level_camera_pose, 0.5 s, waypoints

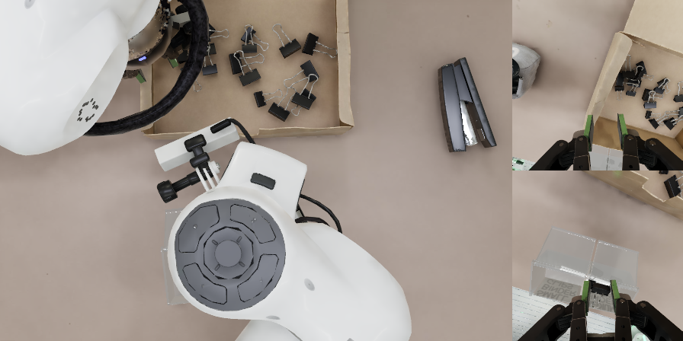R -2 725 -60, 3 100 -6, 89 0 45, 27. L -103 693 138, 3 100 -6, 91 0 42, 36. Camera 805, 1 100 3, 100 -1 0
R499681235503600494589500545027 L474673284503600494591500542036

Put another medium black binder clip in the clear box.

R499682233502600493591501541000 L500684285504600492590500545036
